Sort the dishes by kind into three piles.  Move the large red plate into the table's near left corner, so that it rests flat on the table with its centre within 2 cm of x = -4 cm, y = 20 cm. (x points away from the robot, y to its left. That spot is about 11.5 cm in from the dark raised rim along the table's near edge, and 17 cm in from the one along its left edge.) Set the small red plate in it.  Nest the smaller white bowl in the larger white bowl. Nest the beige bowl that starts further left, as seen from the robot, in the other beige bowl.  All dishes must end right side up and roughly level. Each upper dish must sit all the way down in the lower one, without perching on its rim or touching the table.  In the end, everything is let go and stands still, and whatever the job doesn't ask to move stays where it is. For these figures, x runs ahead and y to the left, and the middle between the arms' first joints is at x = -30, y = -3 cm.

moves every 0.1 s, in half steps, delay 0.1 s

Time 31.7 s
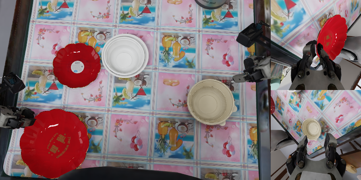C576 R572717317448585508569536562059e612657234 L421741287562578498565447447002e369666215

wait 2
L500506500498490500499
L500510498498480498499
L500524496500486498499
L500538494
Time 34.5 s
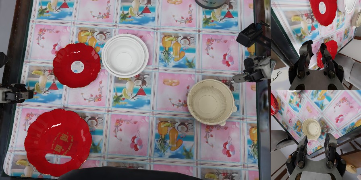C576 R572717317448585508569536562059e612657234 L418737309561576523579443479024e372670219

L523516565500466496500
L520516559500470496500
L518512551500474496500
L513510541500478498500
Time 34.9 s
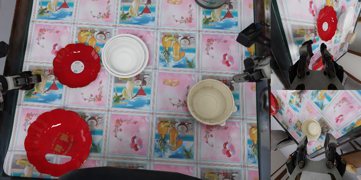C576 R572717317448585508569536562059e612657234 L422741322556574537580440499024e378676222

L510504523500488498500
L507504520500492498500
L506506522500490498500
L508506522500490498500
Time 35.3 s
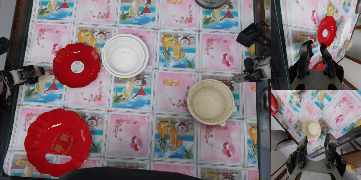C576 R572717317448585508569536562059e612657234 L423742328553574542579439507024e381679224

L505506518500490500500
L505504514500492500500
L507504512500494500500
L505504514500494500500
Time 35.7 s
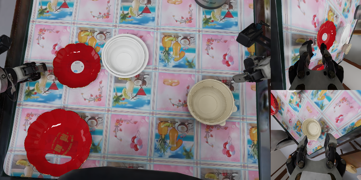C576 R572717317448585508569536562059e612657234 L424743331550574545578439512024e383681225

L505504514500494498500
L503502510500494498500
L502502506
hold
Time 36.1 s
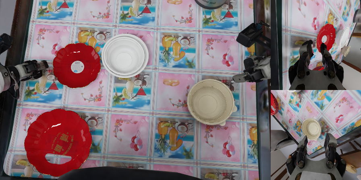C576 R572717317448585508569536562059e612657234 L425744333549573547577438515024e384682226

hold
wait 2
L514516503
L528532504
L536540503
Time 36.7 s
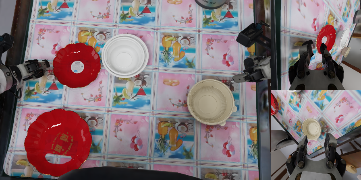C576 R572717317448585508569536562059e612657234 L426746334549573548577438516024e386683227

L536538505502500500500
L520526505502500500476
L508516499500502500476
L498506500500500502488
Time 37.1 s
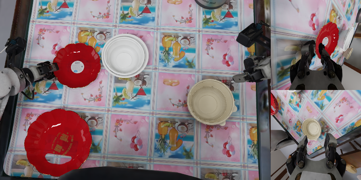C576 R572717317448585508569536562059e612657234 L432752334549573548577438515007e390686228

hold
L489478483
L480452467
L480424473
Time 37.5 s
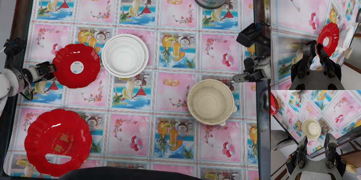C576 R572717317448585508569536562059e612657234 L431749333549573548577438516003e388685227

L491408483
L498440494
L498480498
L500502496
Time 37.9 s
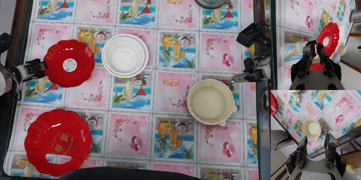C576 R572717317448585508569536562059e612657234 L429736330548573548577439515003e382681223

hold
hold
L498502468500518500499
L498502440500534500499
L491506430498538500499
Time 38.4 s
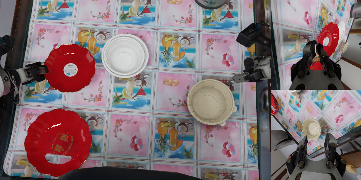C576 R572717317448585508569536562059e612657234 L429736326553573544578438508003e380679221

L491504428500538500499
L489504431500536500499
L491506428498538500499
L491504430498538500499
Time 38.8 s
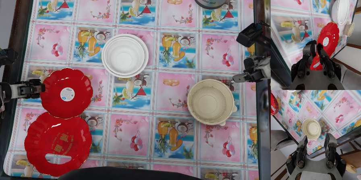C576 R572717317448585508569536562059e612657234 L428736311564572527577438485003e375674218

L491506428498538500499
L495506458500522500499
L495506464500518500499
L497504454500524500499
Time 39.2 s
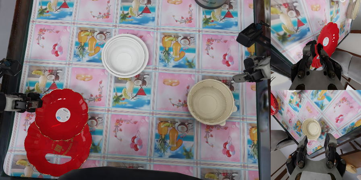C576 R572717317448585508569536562059e612657234 L427737299568572512571437468003e372671217

L495504454498524500499
L498502474498512500499
L497502480500510500499
L498502476500512500499
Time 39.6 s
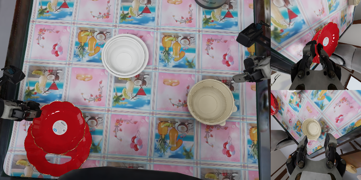C576 R572717317448585508569536562059e612656234 L426737292569572502566437459003e371669216

L498504476498512500499
L499502480500510500499e488478507
L499500486500508500499e487476509
L497500486500508500499
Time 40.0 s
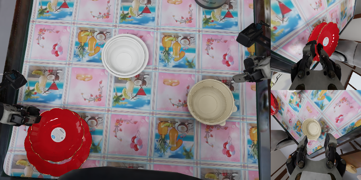C576 R572717317448585508569536562059e612656234 L426738288570572497563437455003e370667217

L499500486500508500499
L497502486500508500499
L499502488500506500499
L500500494e494488506
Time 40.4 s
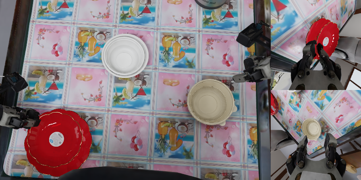C576 R572717317448585508569536562059e612656234 L426738285569572493560437451003e369665217

Le494488506
hold
hold
hold
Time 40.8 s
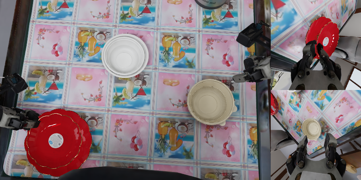C576 R572717317448585508569536562059e612656234 L426738285569572493560437451003e368664217

hold
L504512500502500504499
L504522500507500508499
L506524494504500506499
L505514492
L504512496500500504499
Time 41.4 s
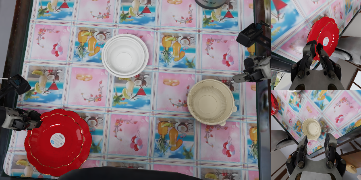C576 R572717317448585508569536562059e612656234 L426741285566575495563441449003e368664217

L504516498502500506499
L506516496
L504516494502500504499
L502516496
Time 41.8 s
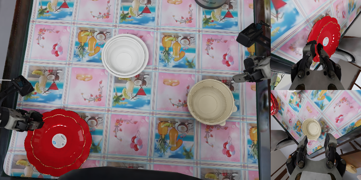C576 R572717317448585508569536562059e612656234 L427743285564577497564444448003e369665216

L504512494502502502499
L502508496
L502504496
L502502498
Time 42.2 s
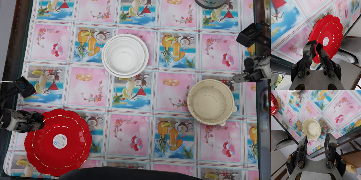C576 R572717317448585508569536562059e612656234 L427745285563578498565446446003e369666216

L502502498
L500502498
L500502498
hold
L502500496498498502514
L506498494498498502511
L502492496500500500511
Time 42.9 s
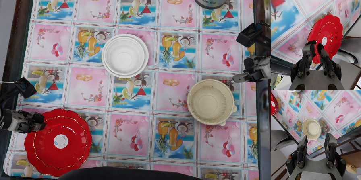C576 R572717317448585508569536562059e612656234 L428745284563578497565446447009e369665216

L498486500
L481458515
L468432526
L468416528502500502540
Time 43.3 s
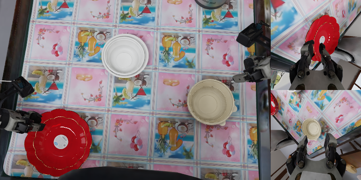C576 R572717317448585508569536562059e612656234 L427742284563577496565445448016e368663216

L477412522502500502540
L485410515502500502531
L489410511502500502512
L494448504
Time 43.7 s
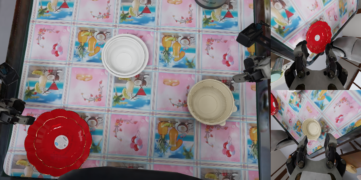C576 R572717317448585508569536562059e612656234 L423721288563577497565445448058e363653217

L496486500
hold
hold
hold
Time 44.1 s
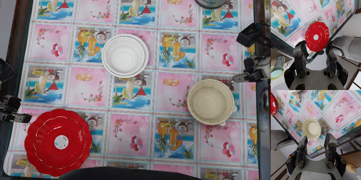C576 R572717317448585508569536562059e612656234 L422717289563578498566446448060e362649217

hold
hold
hold
hold
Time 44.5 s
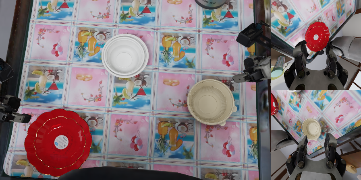C576 R572717317448585508569536562059e612656234 L422717289563578498566446448060e362649217

hold
hold
hold
hold
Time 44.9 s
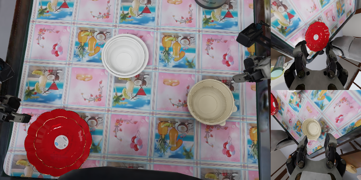C576 R572717317448585508569536562059e612656234 L422717289562578498566446448060e362649217

hold
hold
hold
hold
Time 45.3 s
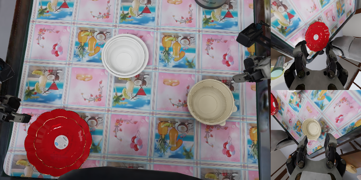C576 R572717317448585508569536562059e612656234 L422717289562578498566446448060e362649217

done
